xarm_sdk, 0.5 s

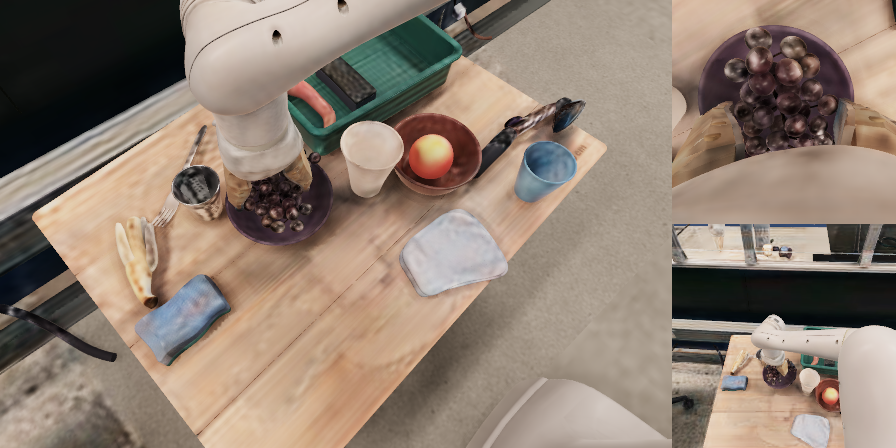R 613 6 83, 1 1 -100, 53 85 1, 81. Camera 336 192 616, 30 -35 -89, -76 -65 0
arm.set_servo_cartesian([613.4, 6.1, 83.0, 179.6, 0.1, 147.9])
arm.set_gripper_position(476)

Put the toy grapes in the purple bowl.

arm.set_servo_cartesian([613.0, 6.9, 60.1, 179.8, -0.1, 147.6])
arm.set_gripper_position(575)
